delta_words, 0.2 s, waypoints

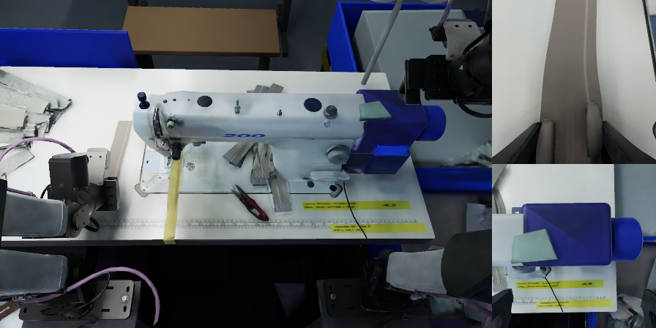R 330 440 416, 2 88 47, 100 -2 0, 90. L -295 744 386, -1 75 66, 100 0 1, 39. Camera 758, 3 85 52, 100 -4 0

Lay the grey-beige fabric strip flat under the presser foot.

R right 0 L right 3 down 2 near 6 tipnear 1 ccw 4 close 5
